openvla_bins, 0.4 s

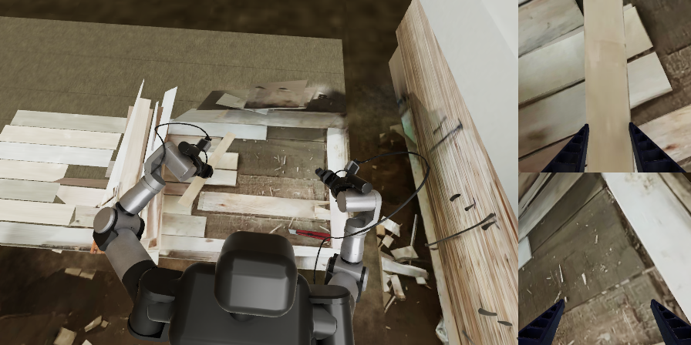R 269 18 1127, -13 -31 94, 74 60 30, 88. L -220 -8 1129, 16 6 98, 90 40 -17, 43. Camera 1141, 1 -42 -91

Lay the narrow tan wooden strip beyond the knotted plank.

135 132 126 109 121 148 202 163 121 135 129 140 149 61
